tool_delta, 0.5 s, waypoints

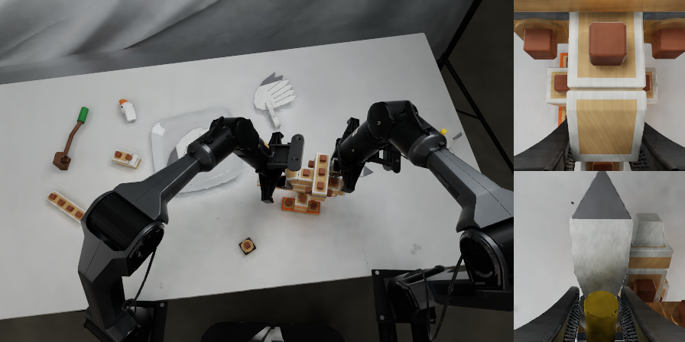R 140 706 313, -27 96 4, -18 -1 -98, 28. L 33 741 300, 49 87 -8, -17 0 -99, 31. Camera 840, -5 92 40, 100 6 0

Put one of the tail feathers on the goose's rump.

R499501501500499501514 L501498499501499499469
